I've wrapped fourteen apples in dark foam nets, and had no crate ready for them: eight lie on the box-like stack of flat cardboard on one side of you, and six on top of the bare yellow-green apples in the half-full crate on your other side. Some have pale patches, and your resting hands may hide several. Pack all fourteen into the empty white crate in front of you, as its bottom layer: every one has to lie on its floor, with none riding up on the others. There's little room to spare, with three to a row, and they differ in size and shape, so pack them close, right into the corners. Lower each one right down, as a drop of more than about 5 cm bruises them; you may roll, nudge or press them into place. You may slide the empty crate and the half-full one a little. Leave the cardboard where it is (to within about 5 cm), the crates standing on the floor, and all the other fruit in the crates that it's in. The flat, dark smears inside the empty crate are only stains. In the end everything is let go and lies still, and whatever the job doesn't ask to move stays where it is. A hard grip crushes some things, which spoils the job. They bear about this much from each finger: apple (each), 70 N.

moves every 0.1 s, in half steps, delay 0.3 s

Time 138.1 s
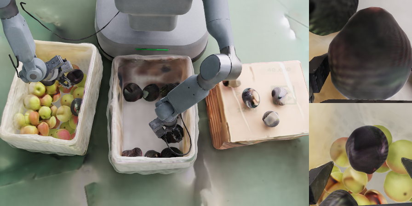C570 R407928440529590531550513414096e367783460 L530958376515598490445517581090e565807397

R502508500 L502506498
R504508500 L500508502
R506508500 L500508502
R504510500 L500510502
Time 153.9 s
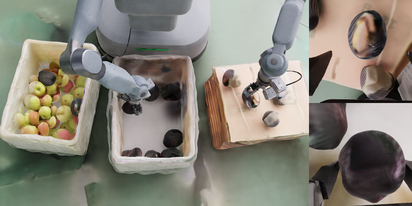C570 R478955409488599503555509417078e437804398 L616902411501600501412501452099e642797491

hold
R500502500 L502504500
R500506500 L502508500
R500508500 L500510500
R500508502 L500512502
R500508502498498500490 L498514502
R500506502 L498510502
R498506502 L500510502
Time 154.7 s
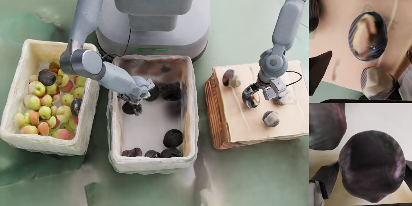C570 R478956409488599503555509417078e437805398 L617903410501600500412501453099e642797490

R498508502 L500512500
R498510502 L498514502
R498508502 L498510502
R498508502e492512504 L500510502
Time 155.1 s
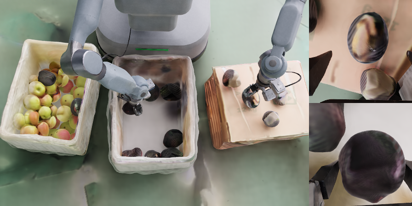C570 R479957409489599502555508417078e438806398 L617905410501600500412501452099e642796489

R498508500e492514504 L500512502
R498508502 L500514502
R498506500 L498510502
R498506500 L500510502
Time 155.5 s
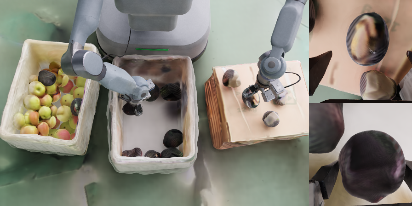C570 R479958409489599502556508417078e437808399 L617907410501600500412501452099e642796488

R498508500 L500512502
R498510500 L500514502
R498506502 L498510502
R498506502 L498508502
